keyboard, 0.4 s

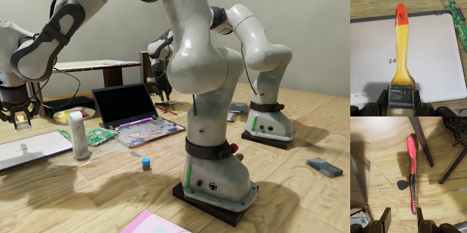R -63 349 1377, 23 90 -37, 80 4 60, 38. L -562 287 764, -18 94 27, 80 -2 61, 39. Camera 437, 0 32 95, 100 0 0

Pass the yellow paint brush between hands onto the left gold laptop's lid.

L> a41 f37 s11 q3 x39
